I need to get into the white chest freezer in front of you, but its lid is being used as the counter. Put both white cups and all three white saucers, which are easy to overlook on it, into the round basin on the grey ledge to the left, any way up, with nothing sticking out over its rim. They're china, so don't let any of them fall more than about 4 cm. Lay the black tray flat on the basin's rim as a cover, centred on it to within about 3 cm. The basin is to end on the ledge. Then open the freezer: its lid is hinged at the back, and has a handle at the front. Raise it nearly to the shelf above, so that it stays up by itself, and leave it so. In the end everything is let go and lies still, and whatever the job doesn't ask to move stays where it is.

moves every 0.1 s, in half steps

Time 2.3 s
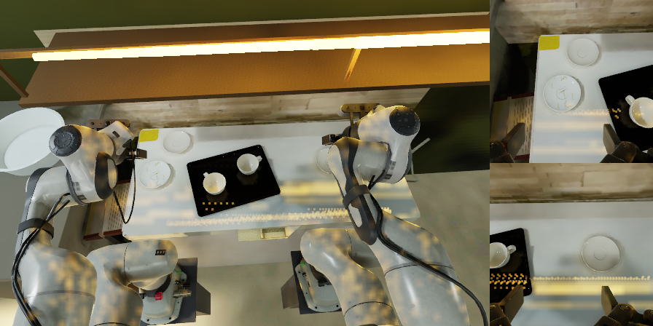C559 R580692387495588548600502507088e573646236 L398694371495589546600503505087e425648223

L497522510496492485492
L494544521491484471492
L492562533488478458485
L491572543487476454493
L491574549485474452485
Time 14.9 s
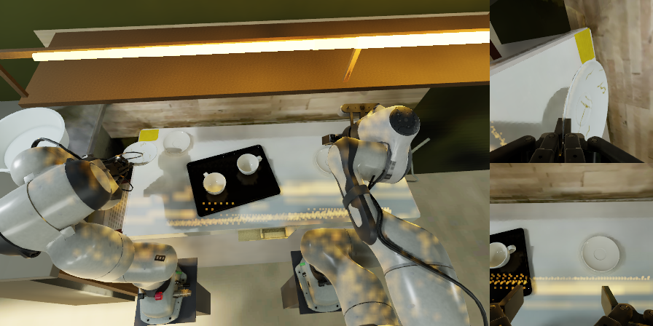C559 R580692387495588548600502507088e573646236 L367748399525565572520424561004e406619294

L324288525511474505495e527492402
L321282500507470509495e540494412
L327284479505468513495e551498423
L337292460500466516495e557500438
L357306448498466518495e560502452
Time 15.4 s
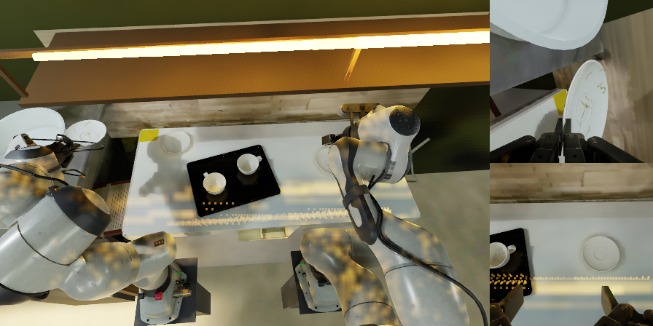C559 R580692387495588548600502507088e573646236 L330708394503564577518424563004e413618277

L379328444496466516495e558502466
L405354449496470514495e551502479
L432386462497474510495e539502492
L460426481498482504495e524500501
L486464502498490498495e509500507
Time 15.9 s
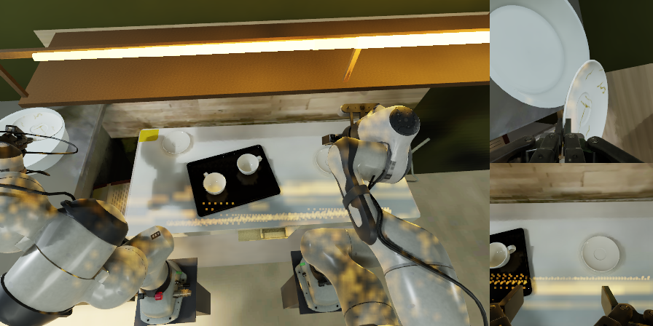C559 R580692387495588548600502507088e573646236 L311683381482564574516427567004e423619271

L502488518500494496495
L509500525501498494495
L509500525501498494495
L509500525501498492495
L507500525501498492495
L506500523501498494495
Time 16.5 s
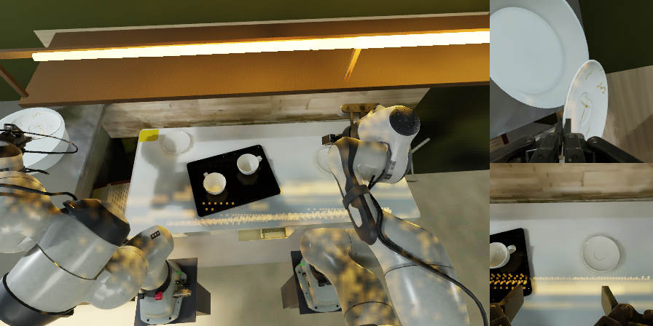C559 R580692387495588548600502507088e573646236 L312682382482565574514427567004e423619271

L502502518
L496502514
L493502509
L491502507
L493502505
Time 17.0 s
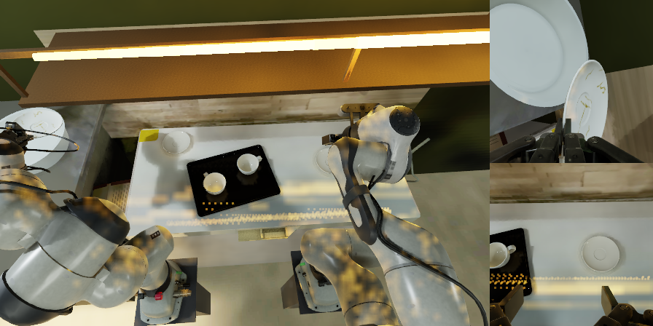C559 R580692387495588548600502507088e573646236 L312682383482565574513427567004e423619272

L498500504
hold
hold
L502498500
hold
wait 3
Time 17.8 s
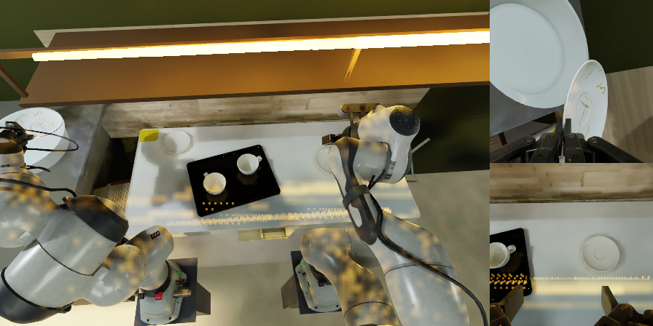C559 R580692387495588548600502507088e573646236 L312682384482565574513427567004e422619273

hold
hold
hold
hold
hold
L477508512496490496495
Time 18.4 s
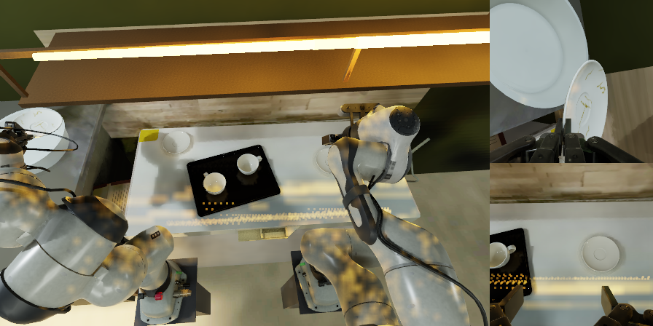C559 R580692387495588548600502507088e573646236 L312682384482565574512427567004e422619274

L449518523493480491495
L436522529491476489495
L419532539487470487495
L409538544485468486495
L413538539483470488495
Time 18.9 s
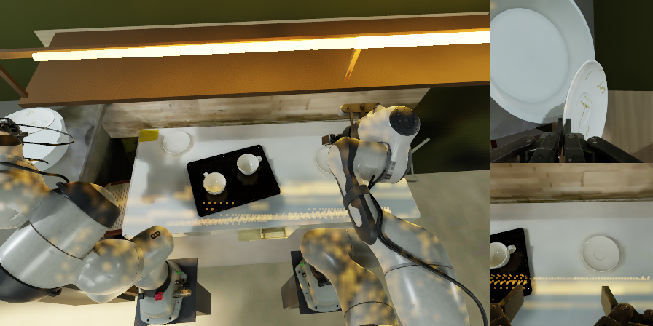C559 R580692387495588548600502507088e573646236 L303685389478568570496428569004e416618281

L407538536483470486495
L402538533483466486495
L409534526485470488495
L404534528485468488495
L402538531483468486495
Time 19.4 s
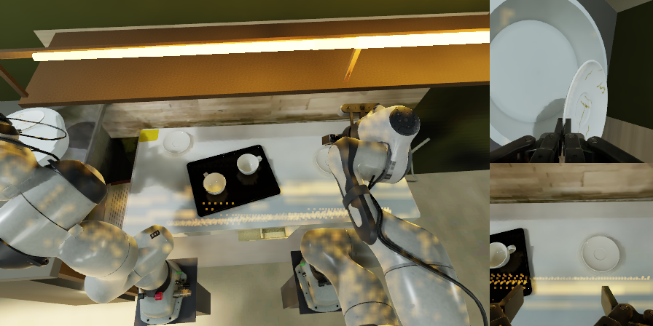C559 R580692387495588548600502507088e573646236 L291690395473574562478433571004e406619292

L411534526485470488495
L410544530485470488495
L410554528485470486495
L425548520487476489495
L436564515489482491495
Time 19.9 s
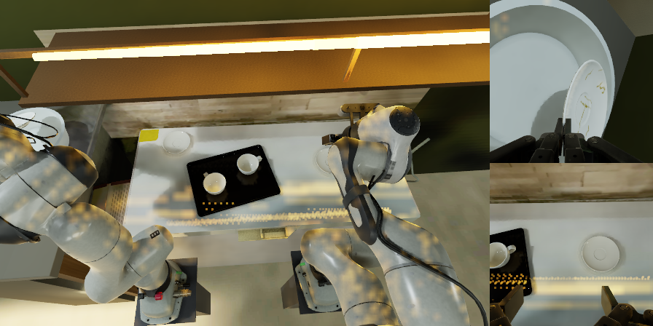C559 R580692387495588548600502507088e573646236 L278696401469580552460439569004e395623304

L445578506491486493495
L458574499491488493495
L466582494492490497495
L473586493494492499495
L479592492496494502495
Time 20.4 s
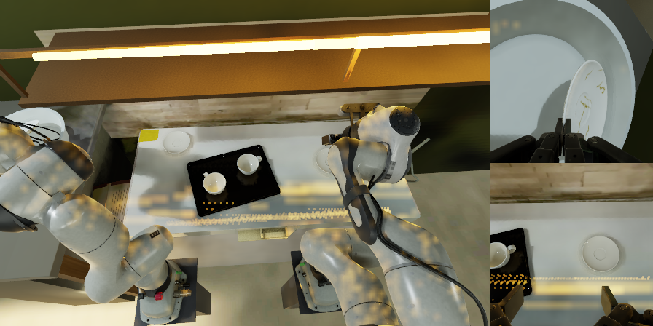C559 R580692387495588548600502507088e573646236 L272710403469583547454444569004e389628311

L485580492
L491566493
L495550493
L495538491
L495530489
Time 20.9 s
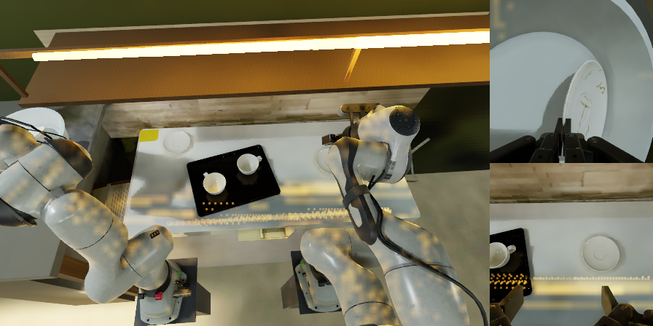C559 R580692387495588548600502507088e573646236 L271720404469583546453444568004e386630314

L495526489
L495524489
L495524489
L495524489500502500515
L495524489498502500515
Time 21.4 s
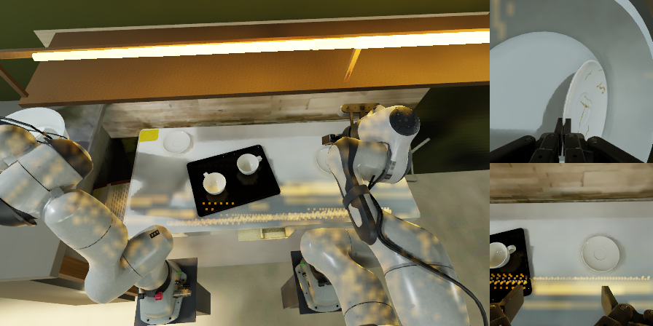C559 R580692387495588548600502507088e573646236 L271721404468583547453444568004e386630314

L497524490498502500515
L497522490498500500506
L497520492
L497518492
L497512494
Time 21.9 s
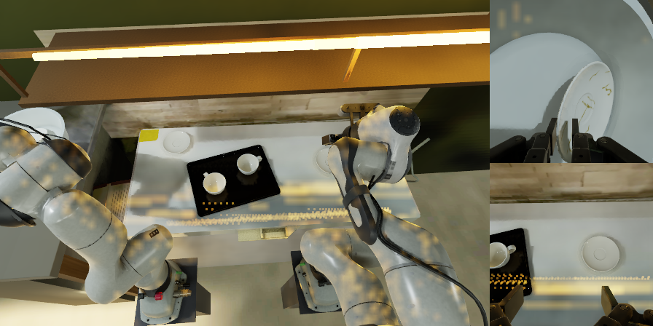C559 R580692387495588548600502507088e573646236 L271724403469583546453444568020e385631314

L498506496
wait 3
L505494492
L510492485
L514488479
L519484472
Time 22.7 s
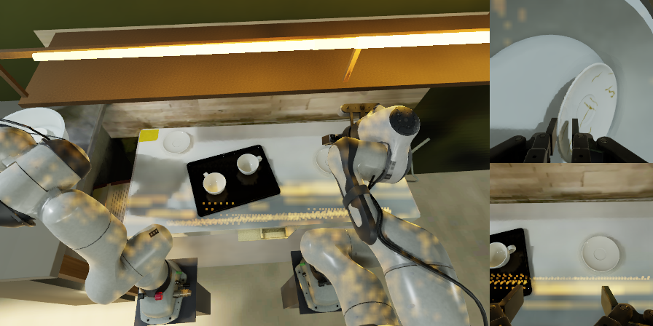C559 R580692387495588548600502507088e573646236 L271724402468583546453444568020e385630313

L531442459
L540400450
L556378444502502500500
L575374438502500498500
L599410442504498498500
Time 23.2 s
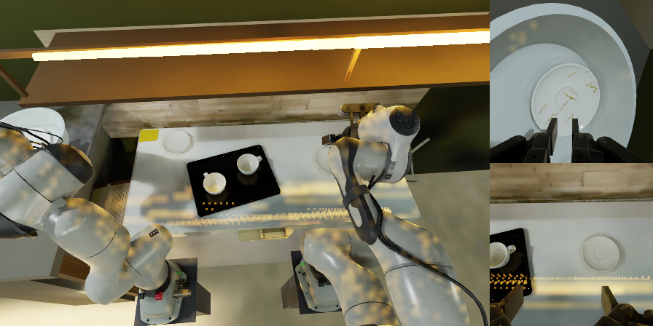C559 R580692387495588548600502507088e573646236 L274707397465580549456440567020e393625306

L614446452506496501500
L615476464508496501500
L617494475510496505500
L619498483513494506500
L622498485515494508500
